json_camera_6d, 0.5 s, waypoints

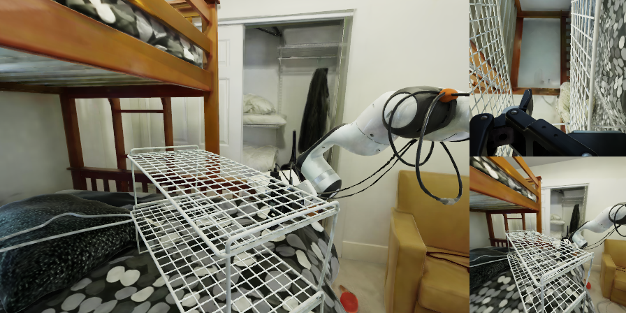R 74 171 709, -80 9 -59, -2 98 19, 87. Camera 562, 1 -98 -21
{"arm": {"position": [0.074, 0.171, 0.709], "rotation": [-0.593, -0.164, 0.788, -0.025, 0.982, 0.186], "gripper": 0.087}}

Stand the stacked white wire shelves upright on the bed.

{"done": true}
